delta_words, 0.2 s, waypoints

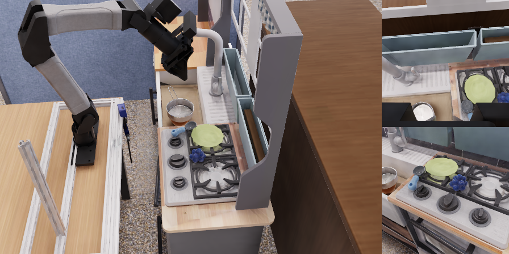R -28 724 983, 68 73 2, 1 2 -100, 26. Camera 899, -1 69 72, 100 1 0

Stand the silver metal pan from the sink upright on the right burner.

R left 35 down 69 away 29 cw 14 tipleft 9 close 1
